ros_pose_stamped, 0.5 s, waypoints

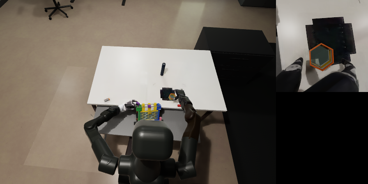R 652 -255 56, 21 33 -92, 98 -13 18, 78, tips -9 66 176, -9 156 186, -17 88 124, -37 96 123, -56 103 119. L 499 79 151, -12 -95 28, 83 -25 -49, 15, tips -10 100 164, -12 144 168, 6 108 114, 22 106 114, 43 109 112. Camera -90 49 1281, 53 3 -85, 6 -100 1
right_pose: {position: {x: 0.6518, y: -0.2545, z: 0.0559}, orientation: {x: -0.726, y: -0.658, z: -0.192, w: 0.051}}
right_gripper: {position: 0.0784}
right_thumb: {thumb_x: -0.0091, thumb_y: 0.0659, thumb_z: 0.1762}
right_index: {index_x: -0.0093, index_y: 0.1563, index_z: 0.1858}
right_middle: {middle_x: -0.0168, middle_y: 0.0884, middle_z: 0.1244}
right_ring: {ring_x: -0.0367, ring_y: 0.0964, ring_z: 0.1233}
right_little: {little_x: -0.0561, little_y: 0.1029, little_z: 0.1194}
left_pose: {position: {x: 0.4990, y: 0.0789, z: 0.1506}, orientation: {x: 0.328, y: 0.502, z: -0.720, w: 0.350}}
left_gripper: {position: 0.0152}
left_thumb: {thumb_x: -0.0103, thumb_y: 0.0996, thumb_z: 0.1641}
left_index: {index_x: -0.0117, index_y: 0.1442, index_z: 0.1676}
left_middle: {middle_x: 0.0061, middle_y: 0.1085, middle_z: 0.1138}
left_ring: {ring_x: 0.0224, ring_y: 0.1063, ring_z: 0.1137}
left_little: {little_x: 0.0428, little_y: 0.1087, little_z: 0.1125}

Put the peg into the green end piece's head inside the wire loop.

right_pose: {position: {x: 0.6518, y: -0.2546, z: 0.0561}, orientation: {x: -0.726, y: -0.658, z: -0.191, w: 0.051}}
right_gripper: {position: 0.0839}
right_thumb: {thumb_x: -0.0091, thumb_y: 0.0666, thumb_z: 0.1762}
right_index: {index_x: -0.0093, index_y: 0.1556, index_z: 0.1859}
left_pose: {position: {x: 0.4978, y: 0.0796, z: 0.1499}, orientation: {x: 0.312, y: 0.541, z: -0.684, w: 0.378}}
left_gripper: {position: 0.0000}
left_thumb: {thumb_x: -0.0103, thumb_y: 0.0992, thumb_z: 0.1642}
left_index: {index_x: -0.0117, index_y: 0.1443, index_z: 0.1676}
